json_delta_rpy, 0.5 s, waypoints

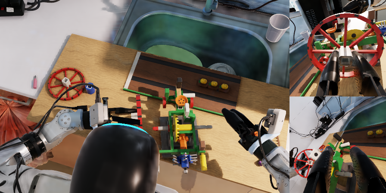R 272 -202 158, 73 67 -11, 43 -58 -69, 28. L 241 32 119, 24 -97 -1, -94 -24 -24, 18. Camera -90 -50 860, 47 8 -88, 16 -99 0

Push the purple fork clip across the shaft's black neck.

{"right": {"position": {"x": -69.5, "y": -73.7, "z": -21.7}, "rotation": {"roll": -17.7, "pitch": 6.8, "yaw": -35.5}, "grip": 0.57}, "left": {"position": {"x": -19.4, "y": -17.9, "z": -30.2}, "rotation": {"roll": -1.9, "pitch": 6.0, "yaw": -2.9}, "grip": 0.00}}
